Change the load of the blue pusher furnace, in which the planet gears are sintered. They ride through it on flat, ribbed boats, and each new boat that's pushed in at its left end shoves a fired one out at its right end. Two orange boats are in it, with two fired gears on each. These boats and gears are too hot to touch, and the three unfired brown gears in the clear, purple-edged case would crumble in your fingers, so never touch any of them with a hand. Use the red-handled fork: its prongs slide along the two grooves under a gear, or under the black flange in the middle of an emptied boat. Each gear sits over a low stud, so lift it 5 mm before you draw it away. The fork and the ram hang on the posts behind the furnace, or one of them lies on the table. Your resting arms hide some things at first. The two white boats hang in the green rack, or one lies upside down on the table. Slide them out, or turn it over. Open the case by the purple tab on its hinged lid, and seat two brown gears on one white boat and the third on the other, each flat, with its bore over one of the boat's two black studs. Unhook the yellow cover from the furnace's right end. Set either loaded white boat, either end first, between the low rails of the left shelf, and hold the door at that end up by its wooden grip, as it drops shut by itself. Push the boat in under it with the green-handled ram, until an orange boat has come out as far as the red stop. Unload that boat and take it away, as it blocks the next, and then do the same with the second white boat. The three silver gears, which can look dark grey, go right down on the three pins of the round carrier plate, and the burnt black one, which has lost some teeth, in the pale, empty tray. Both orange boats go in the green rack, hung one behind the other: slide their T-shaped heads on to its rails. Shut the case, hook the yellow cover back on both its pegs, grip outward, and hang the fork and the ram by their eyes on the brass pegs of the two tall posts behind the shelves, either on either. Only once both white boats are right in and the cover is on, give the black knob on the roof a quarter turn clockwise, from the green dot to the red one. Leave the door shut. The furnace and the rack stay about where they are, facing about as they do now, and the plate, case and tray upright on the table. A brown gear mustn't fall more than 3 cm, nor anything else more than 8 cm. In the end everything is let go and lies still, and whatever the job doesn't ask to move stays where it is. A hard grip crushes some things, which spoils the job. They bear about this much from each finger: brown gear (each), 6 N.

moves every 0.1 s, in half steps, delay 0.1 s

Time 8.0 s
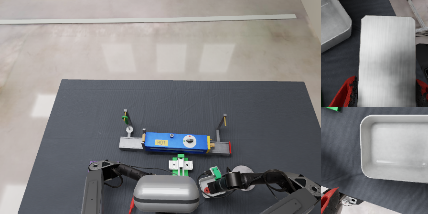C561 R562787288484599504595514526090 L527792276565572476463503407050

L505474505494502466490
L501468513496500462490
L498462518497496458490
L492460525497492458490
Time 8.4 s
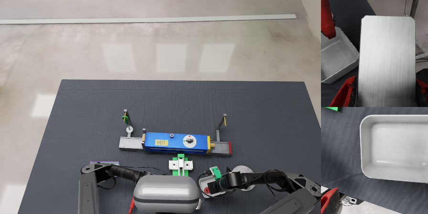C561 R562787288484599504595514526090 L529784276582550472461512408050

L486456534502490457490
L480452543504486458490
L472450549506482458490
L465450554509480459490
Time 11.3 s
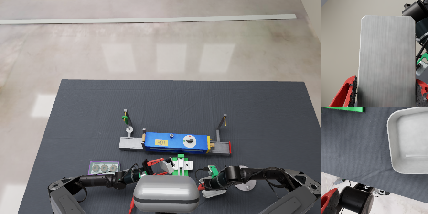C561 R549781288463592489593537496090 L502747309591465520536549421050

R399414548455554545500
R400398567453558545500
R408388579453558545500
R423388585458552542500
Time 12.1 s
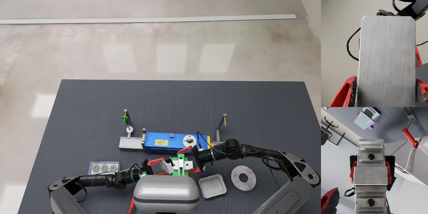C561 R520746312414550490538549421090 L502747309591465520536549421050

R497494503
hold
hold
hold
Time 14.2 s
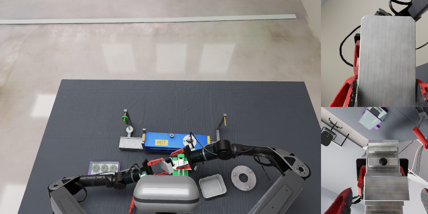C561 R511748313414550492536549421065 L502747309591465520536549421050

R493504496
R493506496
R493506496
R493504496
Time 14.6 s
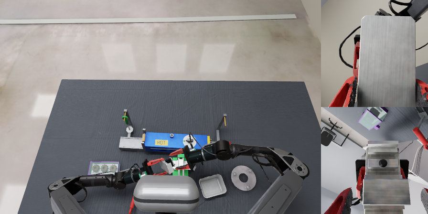C561 R510749313414550492536549421065 L502747309591465520536549421050

R493504496
R493504496
R493504496
R495502497
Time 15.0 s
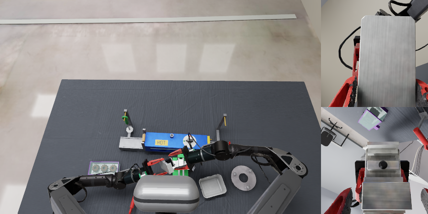C561 R509749313414550492536549421065 L502747309591465520536549421050

R495502497
R494504499
R495504497
R497502497
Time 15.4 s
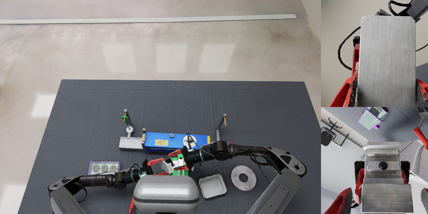C561 R508750312414550492536549421065 L502747309591465520536549421050

R498502500500500502492
R498502500500500502492
R500502498500500500484
R500500498500500500484
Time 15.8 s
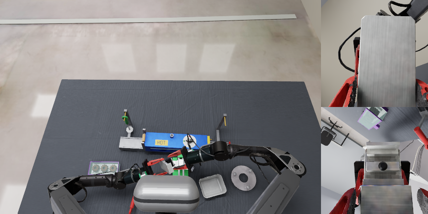C561 R508750312413549492536549421052 L502747309591465520536549421050

R500500500500500500484
R500500500500500500484
R500500500500500500484
R500500500500500500492
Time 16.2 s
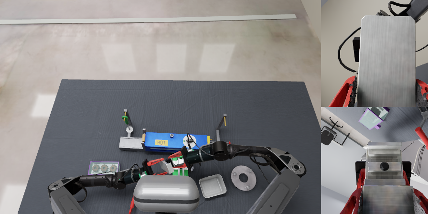C561 R508750312413549492535550421044 L502747309591465520536549421050

R500500500500500500492
R500500500500500500492
hold
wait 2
L500500500500500500518
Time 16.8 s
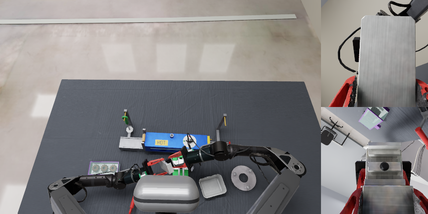C561 R508750312413549492535550421044 L502747309591465520536549421050

L500500500500500500518
L502502499500500502515
R498496501 L502506499
R498494501 L502504499
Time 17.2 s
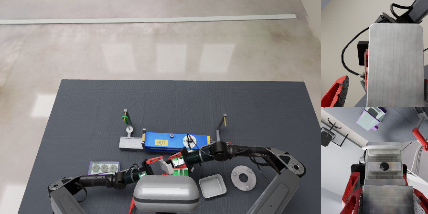C561 R508751312414550491536549420044 L502747309591464520537549421067

R500494502 L502504500
R500496500
L490506498
L482508496
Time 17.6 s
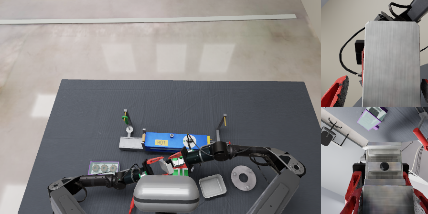C561 R508751312414550492536549421044 L502747309591464520536549421067

L480510497
L480510497
L480510497
L480512497
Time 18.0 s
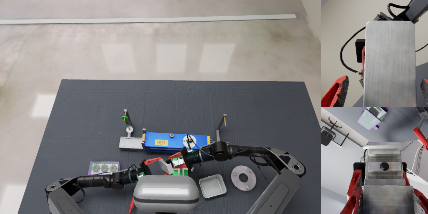C561 R508751312414549492536549421044 L499748308592465519536550421067

L482510496
L484510496
L486510499
L488508499
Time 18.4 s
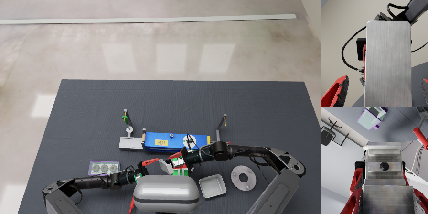C561 R508751312413549492536549421044 L497748307592464519536550421067

L488508497
L488508497
L490508500
L492508500
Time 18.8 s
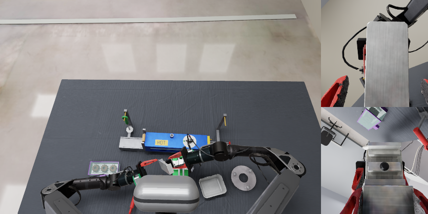C561 R508751312413549492536549421044 L495749306591464519536550421067

L492508500
L492508500
L492508500
L492506498
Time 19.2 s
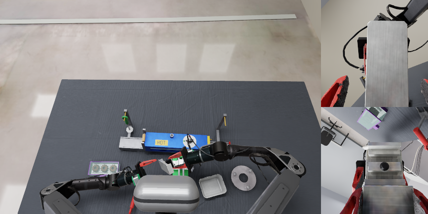C561 R508751312413549492536549421044 L494749306591464519536550421067

L492508500
L492506500
L492508500
L492506498
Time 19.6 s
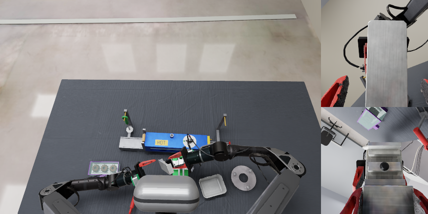C561 R508751312413549492536549421044 L493750306591464519536550421067

L492508498
L492506498
L492506500
L492508500
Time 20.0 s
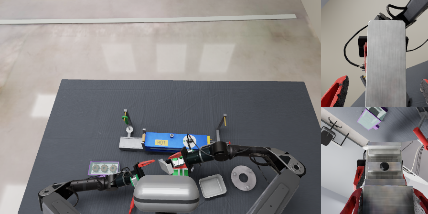C561 R508751312413549492536549421044 L492750306591464519536549421067

L494508501
L496506499
L498504500
L498504500
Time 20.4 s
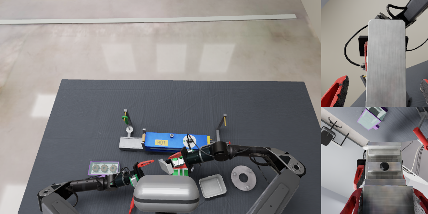C561 R508751312413549492536549421044 L491750306591464519536549421067

hold
hold
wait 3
L473490502
L426466501
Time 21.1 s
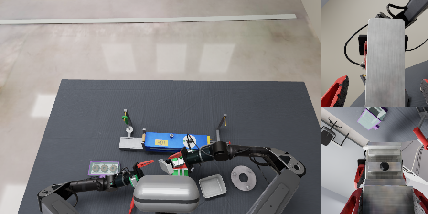C561 R508751312413549492536549421044 L491751306591464519536549420067

L411460502
L444474503505498503500
L481490504
L500492500
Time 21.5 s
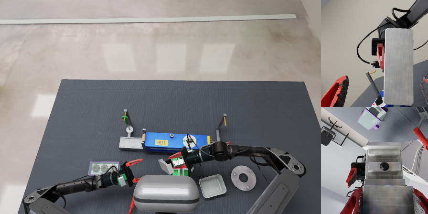C561 R508751312413549492536549421044 L478747306592465520536549420067

L502494500
L502494499
L502494499
L502496500
hold
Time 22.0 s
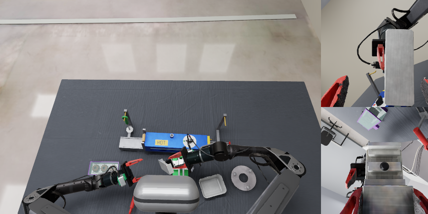C561 R508751312413549492536549421044 L478746306592465520536549421067

R498504500502498499490
R495518497511492496490
R494538492523484491490
R487560485532474487490
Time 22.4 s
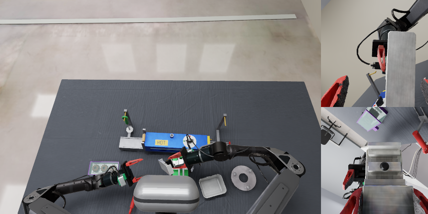C561 R507753311415553492541555427044 L478746306592465519536549421067

R484574482540468487490
R479584483547462484490
R477592482552458481490
R471594485557454482490
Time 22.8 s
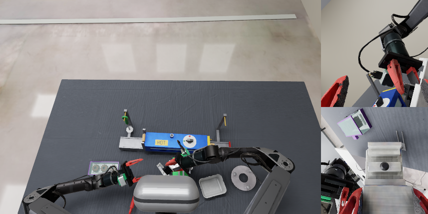C561 R505767309423564491561567458044 L478746306592465519536549421067

R466594486561450483490
R462590487561448483490
R459584491561450483490
R454576495563452484490
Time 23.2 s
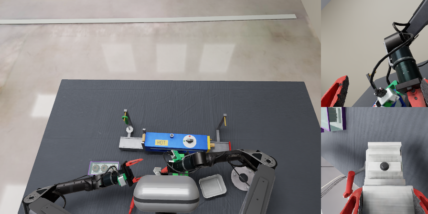C561 R500786308435576498575565516044 L478746306592465519536549421067

R451566497561454485490
R449552498558458487490
R449542498555464486490
R451530499550470487490
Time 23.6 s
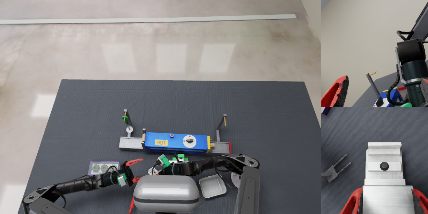C561 R492798310442580514567537564044 L478746306592465519536549421067

R453520499543474490490
R459514501537478490490
R467508501531486491490
R476504498524490495490
